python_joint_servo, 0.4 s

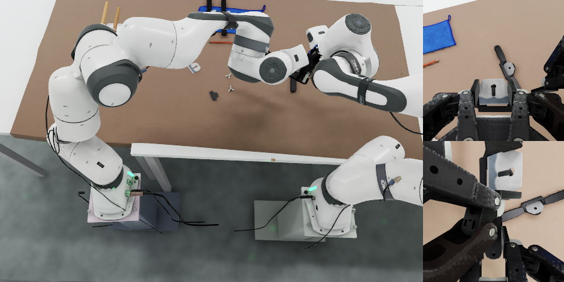R joints 42 -37 -22 -158 -11 136 -37, 368 -260 151, 17 17 -97, 92 -38 9, 24. L joints -39 19 -33 -106 66 140 -85, 406 -194 179, 64 -25 -73, -38 -92 -2, 44. Camera -299 25 1114, 37 2 -93, 7 -100 1
right.servo_j([0.724, -0.650, -0.384, -2.753, -0.201, 2.378, -0.652])
right.gripper.move(0.024)
left.servo_j([-0.672, 0.324, -0.575, -1.854, 1.152, 2.445, -1.476])
left.gripper.move(0.044)

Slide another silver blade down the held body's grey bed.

right.gripper.move(0.000)
left.servo_j([-0.671, 0.343, -0.577, -1.835, 1.154, 2.449, -1.469])
left.gripper.move(0.004)
